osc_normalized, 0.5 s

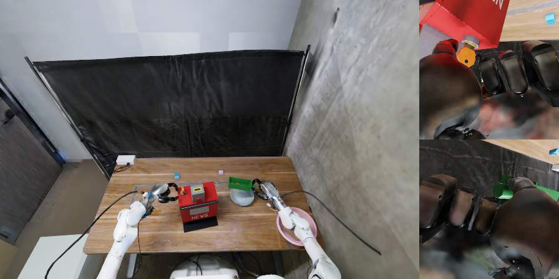R 599 -330 216, 53 70 -48, -78 18 -59, 17, tips 6 -144 241, 6 -170 240, 13 -140 144, 30 -147 140, 45 -146 122. L 511 138 315, 11 -70 -71, 99 15 0, 34, tips -41 137 239, -41 180 239, -17 145 148, 0 151 137, 18 158 128. Camera -85 -9 1340, 71 -4 -71, -5 -100 1

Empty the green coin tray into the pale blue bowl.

[-0.106, 0.005, -0.261, 0.139, 0.242, -0.490, 1.00, 0.000, 0.000, 0.000, 0.000, 0.000, 0.000, 0.000, 0.000, 0.000, 0.000, 0.000, 0.000, 0.000, 0.000, 0.000, 0.000, 0.000, 0.000, 0.000, 0.000, 0.000, 0.32, 0.000, 0.000, 0.000, 0.000, 0.000, 0.000, 0.000, 0.000, 0.000, 0.000, 0.000, 0.000, 0.000, 0.000, 0.000]
